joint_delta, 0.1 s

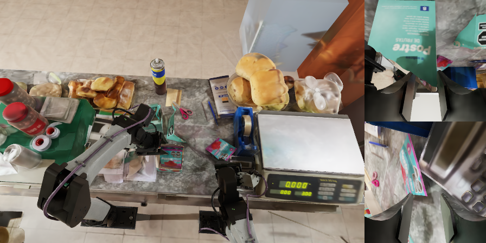R joints 15 28 3 -14 27 78, 222 -218 40, 79 -26 -56, -62 -35 -70, 42. L joints -23 91 64 -55 19 -113, 256 28 106, -1 -35 -94, 100 -1 0, 33. Camera 7 -45 894, 43 1 -90, 5 -100 1

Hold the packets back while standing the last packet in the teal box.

R461591498618450464500 L500500500500500500499
